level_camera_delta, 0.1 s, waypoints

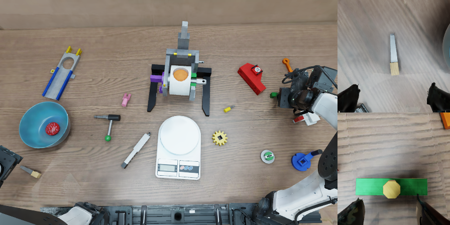R 419 750 341, 3 88 48, 100 0 -7, 43. L -482 659 69, -23 97 12, 47 0 88, 63. Camera 792, -1 94 35, 100 1 0

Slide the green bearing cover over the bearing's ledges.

R502502512502500499499 L500499500500500499501
